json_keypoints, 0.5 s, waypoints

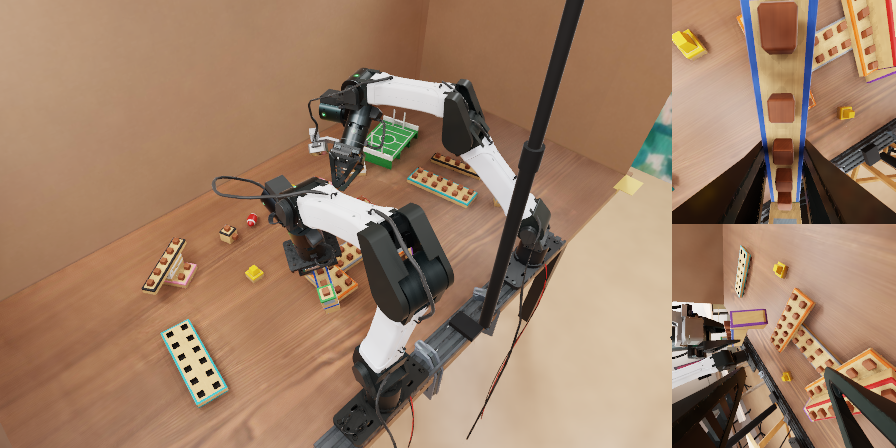R 388 -3 173, -28 66 -70, 40 -59 -71, 81. L 252 183 143, 11 -28 -95, -46 -86 20, 31. Camera -251 601 912, 52 -48 -70, -68 -73 0
{"right": {"points": [421.2, -81.7, 257.5, 367.7, 26.8, 209.2, 407.8, -32.6, 137.6]}, "left": {"points": [238.9, 215.8, 257.1, 240.1, 160.3, 147.6, 263.9, 204.9, 137.5]}}

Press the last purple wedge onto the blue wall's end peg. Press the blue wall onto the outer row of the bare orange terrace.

{"right": {"points": [465.2, -190.4, 233.7, 439.5, -101.0, 142.5, 480.3, -185.5, 104.4]}, "left": {"points": [333.8, 138.0, 200.3, 331.6, 121.6, 79.9, 332.5, 160.8, 80.9]}}
